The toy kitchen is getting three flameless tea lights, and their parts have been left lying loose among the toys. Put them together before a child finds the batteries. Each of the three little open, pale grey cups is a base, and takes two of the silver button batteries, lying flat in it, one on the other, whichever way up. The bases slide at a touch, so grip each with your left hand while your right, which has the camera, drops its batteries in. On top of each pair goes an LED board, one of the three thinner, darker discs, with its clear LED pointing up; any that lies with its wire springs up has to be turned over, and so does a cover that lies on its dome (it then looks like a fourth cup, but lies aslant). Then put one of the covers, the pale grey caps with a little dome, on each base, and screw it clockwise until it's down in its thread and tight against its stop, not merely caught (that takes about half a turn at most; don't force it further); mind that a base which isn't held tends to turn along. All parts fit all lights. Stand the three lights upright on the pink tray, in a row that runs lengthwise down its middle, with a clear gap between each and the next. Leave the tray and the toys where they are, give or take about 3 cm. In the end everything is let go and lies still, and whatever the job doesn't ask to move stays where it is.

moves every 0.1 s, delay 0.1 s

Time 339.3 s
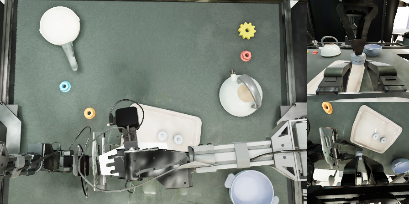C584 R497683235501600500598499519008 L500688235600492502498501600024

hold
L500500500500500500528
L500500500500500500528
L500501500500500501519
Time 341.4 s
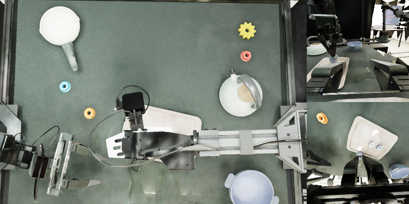C584 R500688244502600501598498519008 L477682228598498479521501598050

R504519519 L496507502
R503519513 L497505501
R502514509 L498504501
R502513508 L499503500
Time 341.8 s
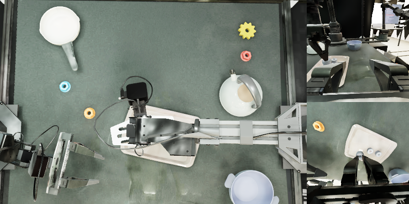C584 R501693251501600501598499518008 L476683228598500478522501598050

R502514507 L499503500
R501515506
R501516506
R502517505
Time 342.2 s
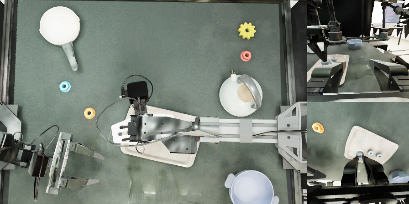C584 R501695252500600501598500518008 L476684228598501478522501598050

R502518505
R502517506
R502515506
R503513505
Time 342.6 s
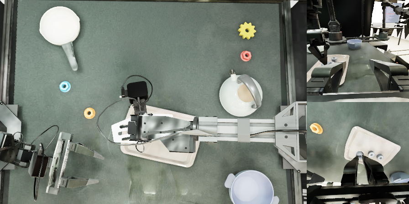C584 R501698253500600501598500518008 L476684228598501478522501598050

R503511504
R503510504
R503510504
R503510504
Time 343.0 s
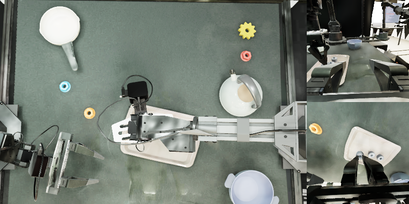C584 R501698253500600501598500518008 L476684228598501478522501598050

R502507503
R501504502
R500502501
hold
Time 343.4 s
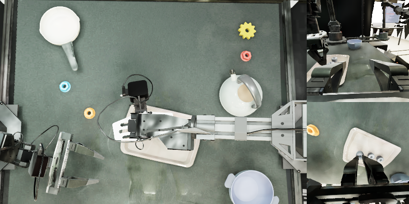C584 R502700254501600501598499518008 L476684228598501478522501598050

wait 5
R500503500
R500505501
R499506500
R500507500
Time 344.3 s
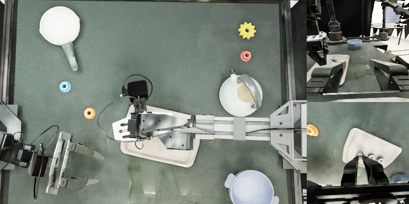C584 R501702254501600501598499518008 L476684228598501478522501598050

R501509500
R501508499
R500507500
R500508500
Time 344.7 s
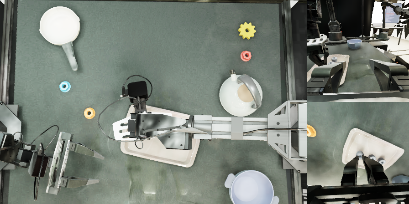C584 R501704254501600501598499518008 L476684228598501478522501598050

R501507499
R501508500
R501508500
R501507500
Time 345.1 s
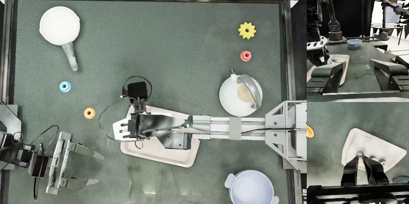C584 R501706254501600501598499518008 L476684228598501478522501598050

R500500500
R500500500
R500499501
R500498500
R499497501
hold
R499498500500500500514
R499498500
R499497500
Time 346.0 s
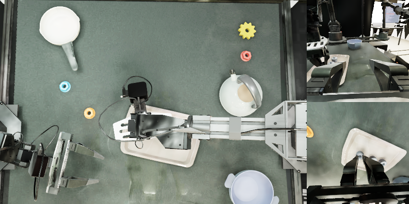C584 R502706254502600501598498518014 L476684228598501478522501598050

R498498500500500501492
R498498500500500501491
R498498500500500501494
R499499500
